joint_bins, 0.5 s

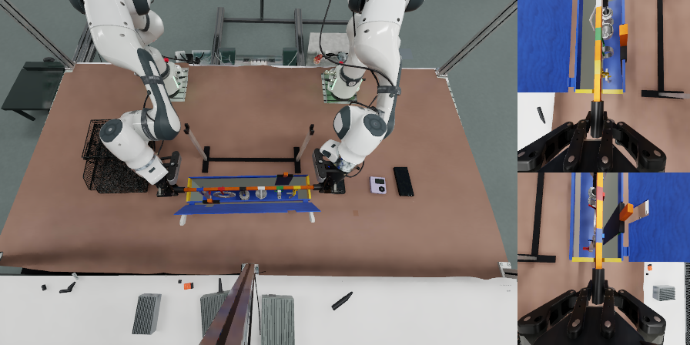R joints 43 23 -28 -106 26 142 -94, 677 -311 219, 25 18 -95, 96 3 26, 27. L joints -51 23 35 -109 -28 143 87, 658 286 221, 26 -16 -95, -96 -3 -26, 27. Camera 868 27 1050, -31 0 -95, -1 100 0

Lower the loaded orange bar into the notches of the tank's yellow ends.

127 130 130 126 131 132 126 0 130 131 125 127 125 132 130 1
